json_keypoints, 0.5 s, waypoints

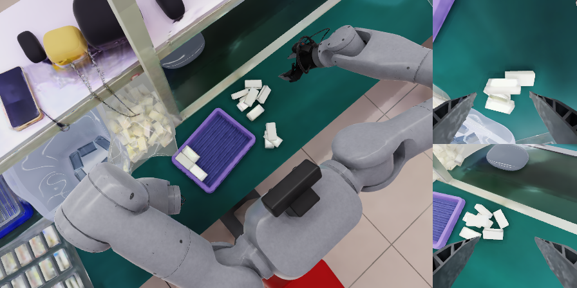R 347 -393 191, 49 22 -84, 39 -92 -1, 82. L 270 276 96, 16 20 -97, -81 59 -1, 81. Camera 120 124 1089, 18 -15 -97, -64 -77 0
{"right": {"points": [287.7, -419.1, 292.1, 326.6, -345.6, 191.6, 366.5, -439.5, 190.3]}, "left": {"points": [251.7, 251.2, 211.8, 229.4, 305.4, 95.5, 311.3, 245.9, 96.1]}}

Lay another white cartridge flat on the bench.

{"left": {"points": [259.7, 262.0, 166.7, 236.0, 316.8, 50.7, 319.4, 257.4, 50.8]}}
